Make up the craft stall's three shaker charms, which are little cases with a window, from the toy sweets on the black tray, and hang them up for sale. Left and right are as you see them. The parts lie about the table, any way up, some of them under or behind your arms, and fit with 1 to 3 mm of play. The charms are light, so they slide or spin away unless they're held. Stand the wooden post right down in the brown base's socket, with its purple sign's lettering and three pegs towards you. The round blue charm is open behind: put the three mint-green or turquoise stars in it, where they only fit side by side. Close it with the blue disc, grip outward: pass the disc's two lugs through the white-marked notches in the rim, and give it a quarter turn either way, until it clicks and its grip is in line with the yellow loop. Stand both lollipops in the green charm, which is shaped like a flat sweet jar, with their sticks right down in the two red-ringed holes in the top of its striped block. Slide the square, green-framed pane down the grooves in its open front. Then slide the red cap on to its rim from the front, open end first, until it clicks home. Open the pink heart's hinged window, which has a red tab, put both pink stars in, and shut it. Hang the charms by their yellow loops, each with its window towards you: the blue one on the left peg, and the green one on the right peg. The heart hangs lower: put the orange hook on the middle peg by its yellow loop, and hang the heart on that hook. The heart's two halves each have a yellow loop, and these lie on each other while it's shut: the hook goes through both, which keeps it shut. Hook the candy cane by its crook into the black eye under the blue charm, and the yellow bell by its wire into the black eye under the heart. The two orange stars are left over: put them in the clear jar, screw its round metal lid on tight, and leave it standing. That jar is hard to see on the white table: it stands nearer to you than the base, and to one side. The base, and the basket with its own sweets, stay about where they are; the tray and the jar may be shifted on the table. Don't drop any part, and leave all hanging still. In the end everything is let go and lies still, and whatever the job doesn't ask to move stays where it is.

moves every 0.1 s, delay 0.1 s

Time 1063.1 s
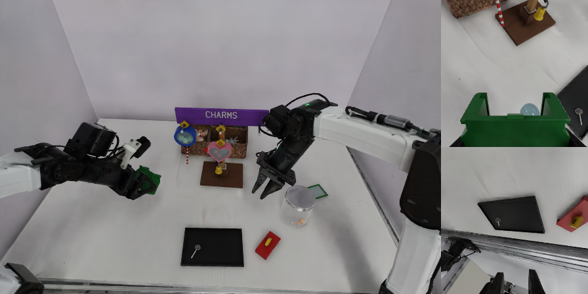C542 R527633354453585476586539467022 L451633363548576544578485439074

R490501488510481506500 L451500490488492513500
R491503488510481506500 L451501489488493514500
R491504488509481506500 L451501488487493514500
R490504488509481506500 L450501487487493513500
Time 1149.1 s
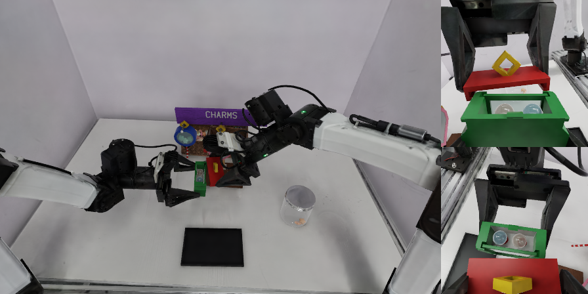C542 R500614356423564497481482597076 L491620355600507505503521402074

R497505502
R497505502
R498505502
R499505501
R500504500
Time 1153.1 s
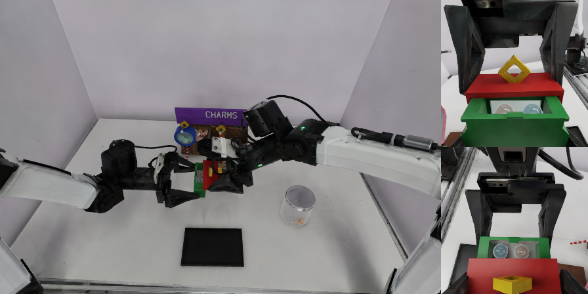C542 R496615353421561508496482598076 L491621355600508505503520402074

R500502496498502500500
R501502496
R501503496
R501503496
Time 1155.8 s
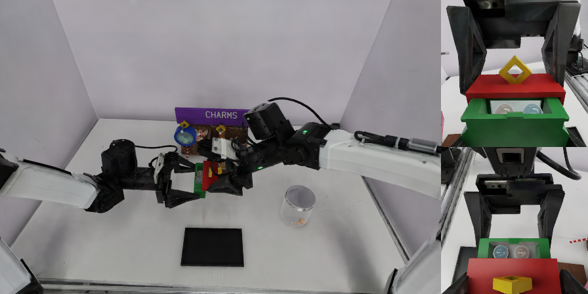C542 R497614352421560509498482598076 L491621354600508503501520402074

R497503504505501499500
R497502506504500499500 L500500502
R497502507503500499500
R496501507502499499500
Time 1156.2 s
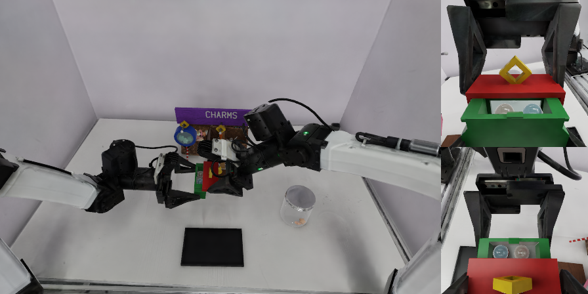C542 R497615352421561510498481598076 L491621354600508503501520402074

R495500508
R494500508
R494500508503498500500
R495500508503498500500
R494500507503498500500
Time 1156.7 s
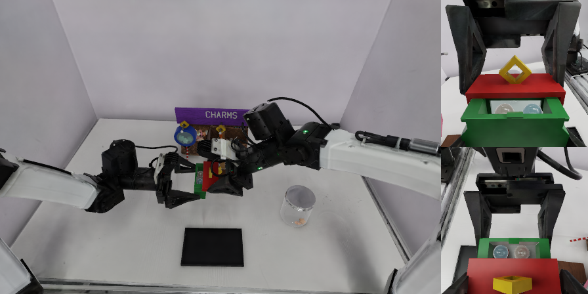C542 R497614352422561510498482598076 L491621354600508503501520402074

R494500508503498500500
R494500508503498501500
R495502506503498501500
R496501504
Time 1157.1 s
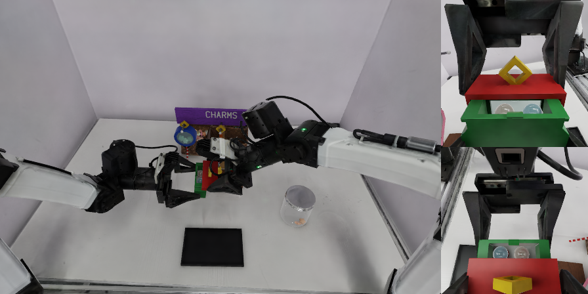C542 R496615353422562510497481598076 L491621355600508505503520402074

R497500503 L500499498
R497500502 L500499497
R497500502 L500499498
R497500502 L500499497
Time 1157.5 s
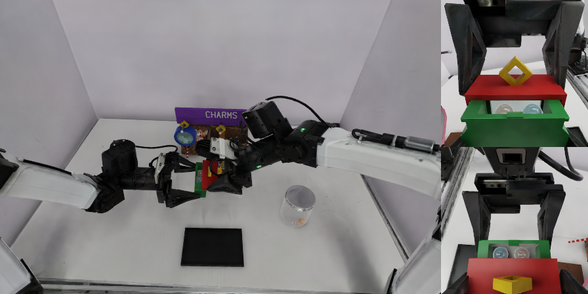C542 R496615353422562510496480598076 L491621355600508505503521402074

R497500502 L500499498
R497500502 L500499498
R497500502 L500499498
R497500502
R498500502
R498500502
R493500500
R489500498501499500500
R489499498
R489499497
R490500497
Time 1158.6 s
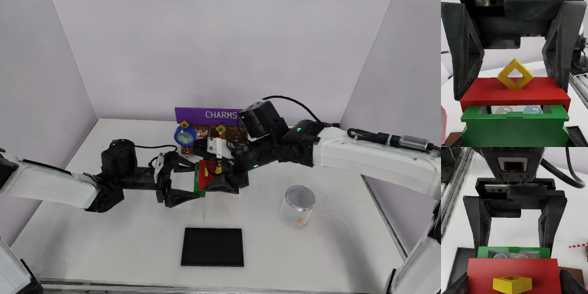C542 R494614353421561508495480598076 L491621355600508504502521402074

R491500497501500499500
R490500497
R489501497
R489501496501500498500
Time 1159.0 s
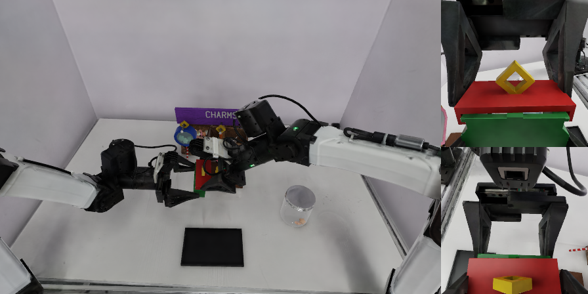C542 R492614353421561508494480598076 L491621355600508504503521402074

R491501496
R493501496
R496502496
R496501496
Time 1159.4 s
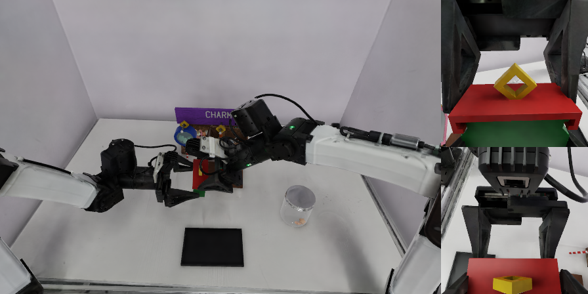C542 R491614353422562508494479598076 L491621355600508504503521402074

R496502496
R496501496
R496502496
R496501496
R496502496
R496501496
R496501496
R496501496
R495502496
R495501496 L501500500500500500516
R495501496 L500500500500500500516
R496499497 L499503500499500501512
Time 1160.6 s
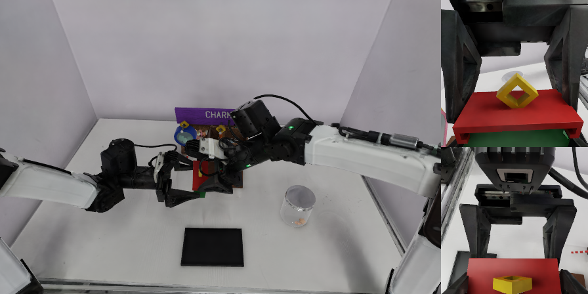C542 R490615352423563507493481598076 L491619354600506503502522403083

R497494502503501502500 L497507502497499502500
R497494502503501502500 L497506503497499502500
R497494502503501502500 L497506503498499502500
R498494503502501502500 L497506502498499502500
R498494503503502502500 L498506502498499502500
R498494503502502502500 L499506501
R498494503502501502500 L499506501
R498494503502501502500 L499505501
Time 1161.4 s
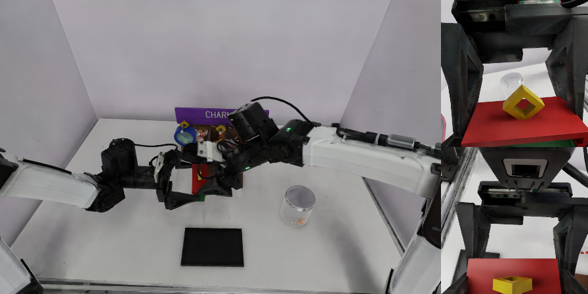C542 R490616351423564506492481598076 L492619354600506503501522403090

R498494502502501502500 L499505501
R498494502 L499505501
R498494502 L499504500
R498493502 L499504500
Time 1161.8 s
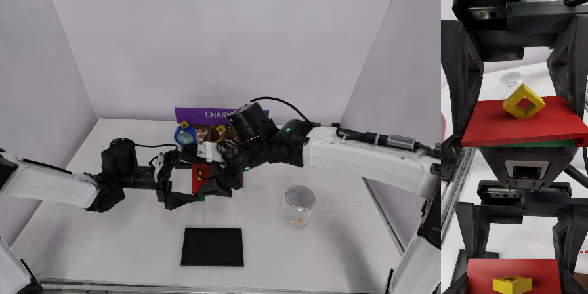C542 R490616352424564507493481598076 L492620354600507503501522402090

R498493502 L500503500
R498493502 L500503500
R498494502 L500503500
R498494502 L499503500
R498494502 L500503500
R498494502 L500503500
R499495501 L500503499
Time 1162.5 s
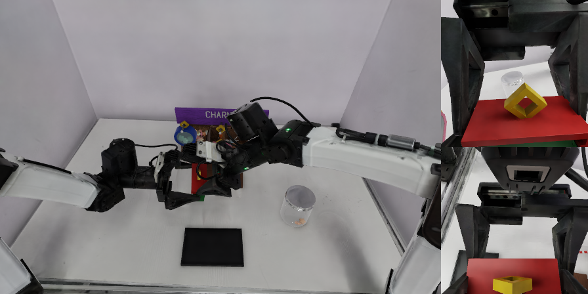C542 R489616352423563508493480598076 L492620355600507504502522402090

R501496501 L500503498
R502497501 L500503498
R502497501 L499503498
R502498501 L499503498
R502498501 L500503497
R502498500 L500503497
R501498500 L500503498
R502498500 L499502498
R501498500 L499502498
R501498500 L500503498
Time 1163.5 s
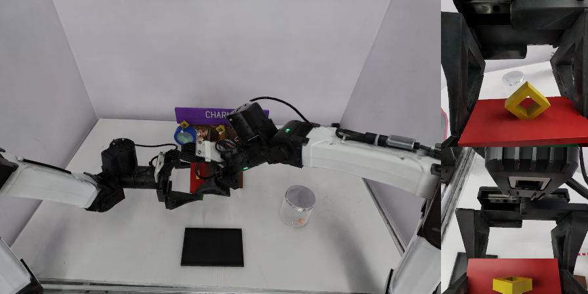C542 R489615352423563508493480598076 L492620355600507504503522402090

R501498500 L500503498
L500502498
L500503499
L499503499
L499502499
L500502499
L500502500
hold
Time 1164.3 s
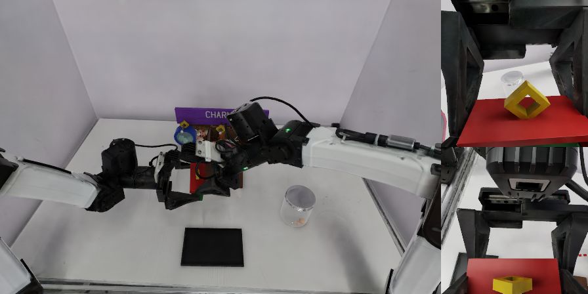C542 R489615351422563507493480598076 L492620354600507503502521402090

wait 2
L488500500
L479500501
L473500501500499500500
L477499501
L481499500
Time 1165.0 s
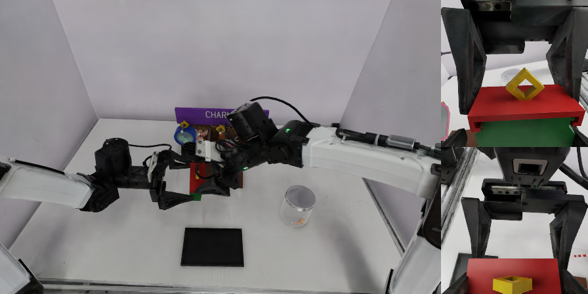C542 R489615352422562507493480598076 L486620354600507504502520402090

L483499500
L483500500
L484500499
R500498502 L488501494
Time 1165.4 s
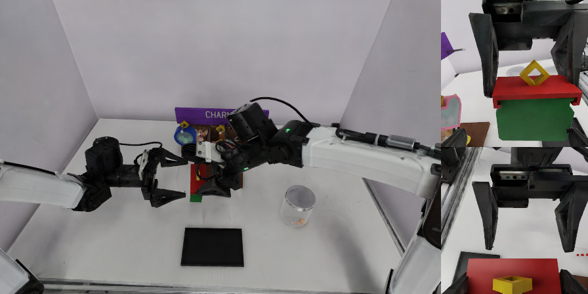C542 R489616351423563506492481598076 L482619356600507507505521402090

R499497503 L489501493
R499497503 L489502493
R499497503 L489501493
R499497502 L492502493
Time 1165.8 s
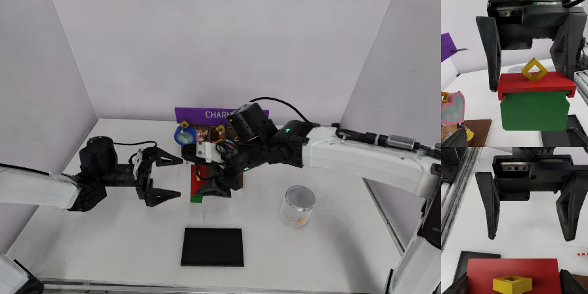C542 R489616351423564506492481598076 L479619356600507507506521402090

R499497502 L495502493
R499497502 L497503493
R499498503 L498503494
R499499502 L498503494
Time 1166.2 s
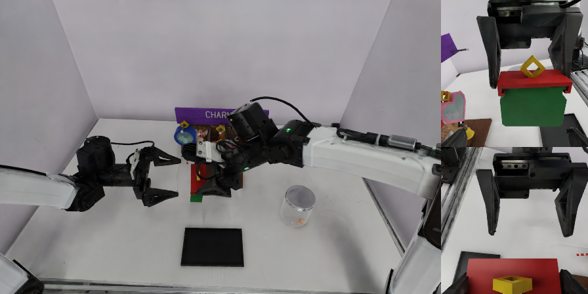C542 R489615351423563506492481598076 L478619356600507506505521402090

R499499502 L498502495
L499501497
hold
hold
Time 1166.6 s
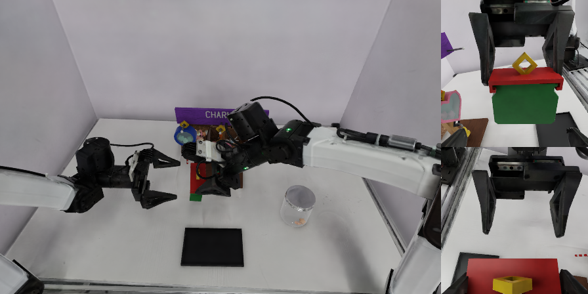C542 R489615351422563507493480598076 L477619354600507504503521402090

hold
hold
R505500504499506500500 L507491510497498501485
R510500508499512501500 L515481518495496502485
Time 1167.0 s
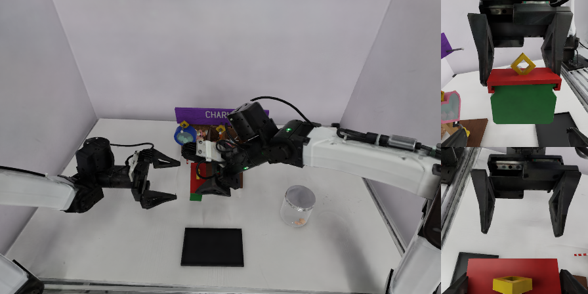C542 R489615351423563507493480598076 L477619354600507504503521402087

R512501509498514501500 L518476522494495502490
R515502509498517501500 L522467530494493501484
R515504512497519501500 L523469531491492502485
R514507511497518500500 L521475529490492503491
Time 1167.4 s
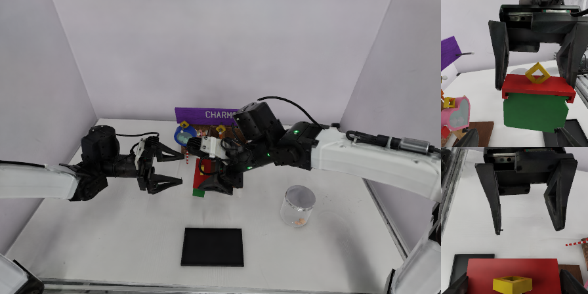C542 R492613354423561517505480598076 L481613360599508507506518402065

R515508513496519500500 L523477532489492503484
R516508513496520500500 L524482534487491504485
R515508512496519500500 L523486532487492504490
R516507512497520500500 L523483532487491504485
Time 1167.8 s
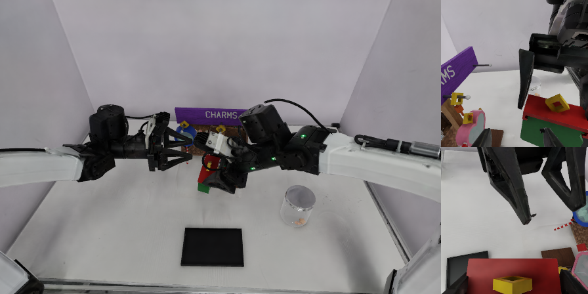C542 R496614357426561529522482596076 L486604368599510513511513402046

R517506513497521501500 L523480533487491504485
R515507511497519501500 L522482530488492504490
R517507512497521501500 L517490522490494503500
R518507513497523501500 L510501512492495503500
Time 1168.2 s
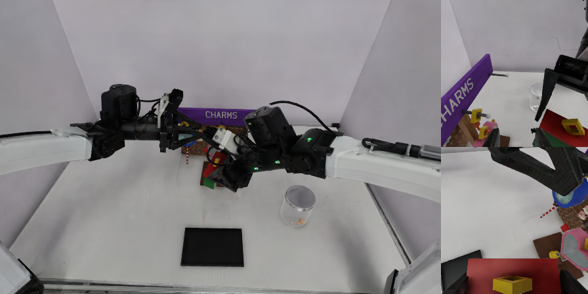C542 R501613361432561541541485590076 L492595377597514518518506402030

R521508515496525501500 L508506507494497502500
R523508516496527501500 L508504506496497501500
R524508516496528500500 L508501506497498500500
R526509516496529500500 L508500506
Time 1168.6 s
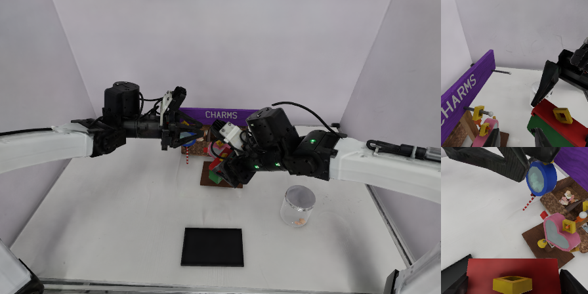C542 R505613365440561552558489580076 L492597377597517519519502402030

R527511515496529499500 L507499505
R529511515495530499500 L504496504
R530510516495530498500 L502494502
R531508517496531498500 L501495501
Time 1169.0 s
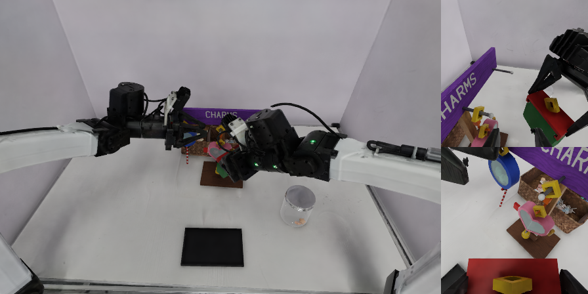C542 R512614370456562564579493561076 L493598379596518520521500402030

R530506518496531499500 L500498500
R529508519496531498500
R529514518495531497500
R529517518494531496500
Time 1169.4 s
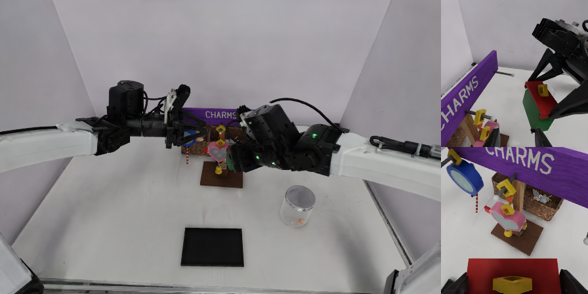C542 R518611374470562572592498539076 L494597379596517521521500402030

R524518512495523495500
R525516512496522495500
R526514511496521494500
R525513513497521494500
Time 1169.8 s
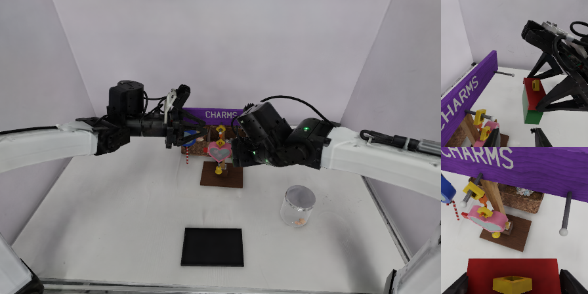C542 R522612376483565574598501522076 L494597379596517521521500402030

R521513511497517494500
R521515508497515493500
R520515507497514492500
R520513509497515492500
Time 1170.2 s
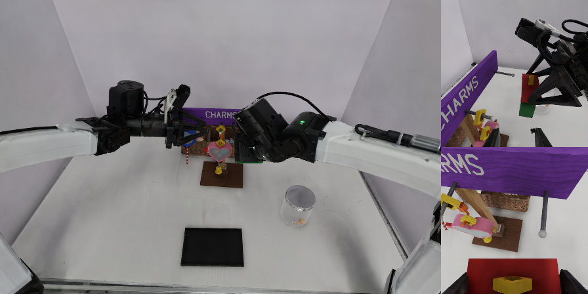C542 R525612378491566574599503510076 L494597379596517521521500402030

R521513509497516492500
R522514509497516492500
R520514506498512492500
R517514504498509491500
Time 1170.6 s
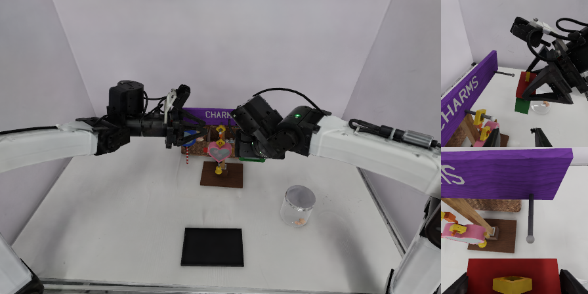C542 R527612380497567574600504501076 L494597379596517521521500402030

R515513503499506491500
R513512503499505491500
R512512504499505491500
R512512504499505491500
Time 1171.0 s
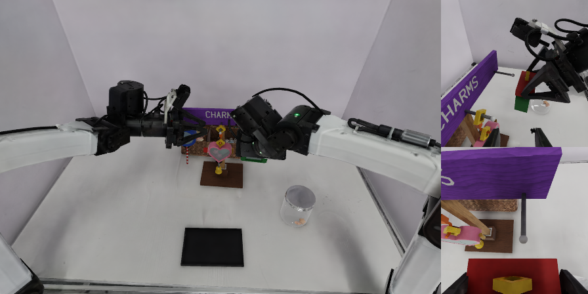C542 R528612380499568574600504498076 L494597379596517521521500402030

R511511504499504492500
R508507502499503494500
R505501501500502497500
R502498500
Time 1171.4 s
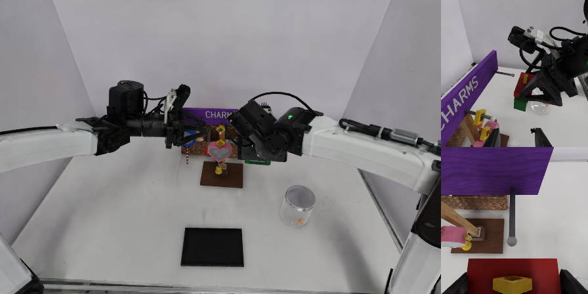C542 R531616381507568573600496494076 L494597379596517521521500402030

hold
hold
hold
hold
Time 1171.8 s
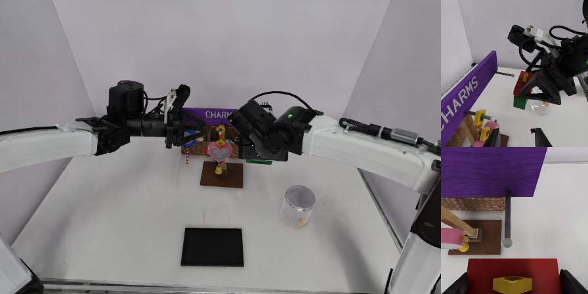C542 R531615381508568573600496493076 L494597379596517521521500402030

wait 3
R499500503
R499500505
R499499508499499500500
R499500510
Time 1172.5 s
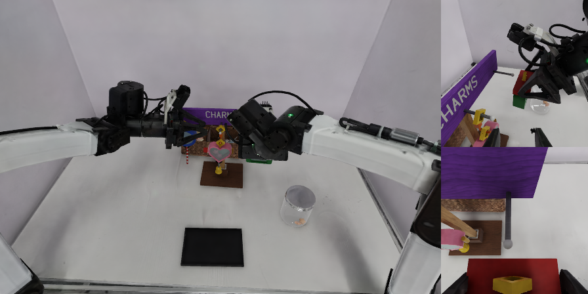C542 R531615382508568573600496493076 L494597379596517520521500402030

R499501511
R499503510498497499500
R498503506498496499500
R497503503498496499500
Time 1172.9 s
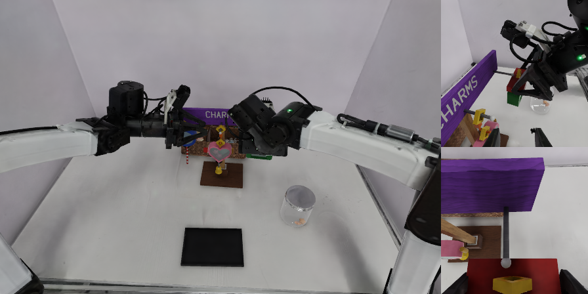C542 R532614386509567573600496491076 L494597379596517520521500402030

R495503501498496500500
R494502500498496501500
R494503500498496501500
R495503500498497501500
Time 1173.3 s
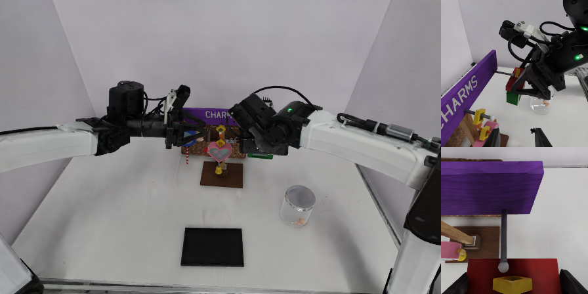C542 R532614386509567573600495492076 L494597379596517520521500402030

R495502500499497501500
R496502501
R498501501
hold
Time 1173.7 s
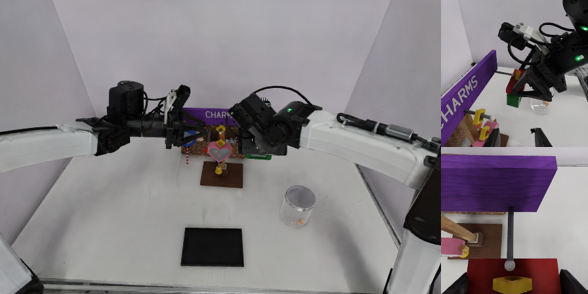C542 R530615386506568573600496495076 L494597379596517520521500402030

hold
hold
R502502499
R502502499
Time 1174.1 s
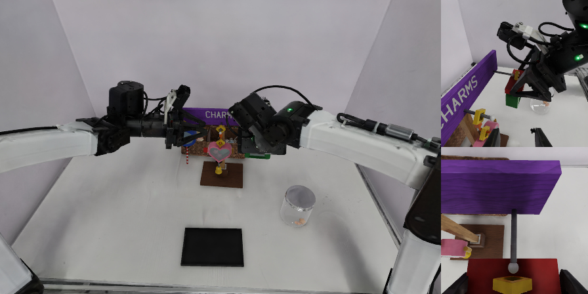C542 R530614386506568573600496495076 L494597379596517520521500402030

R502502499
R502502499
R502502499
R502502499
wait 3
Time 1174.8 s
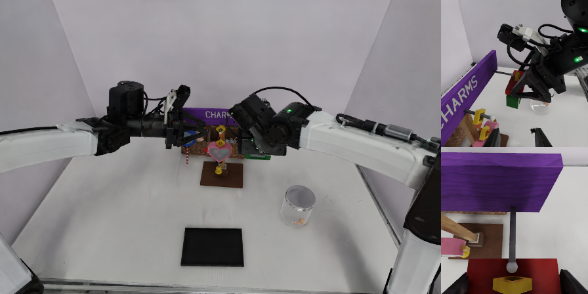C542 R530615386506568573600496495076 L494597379596517520521500402030

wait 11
R499498499
R497498498
R497498498
R497498498
R498498498
R498498499
R499498499
R499498499
R499497500
R498497500
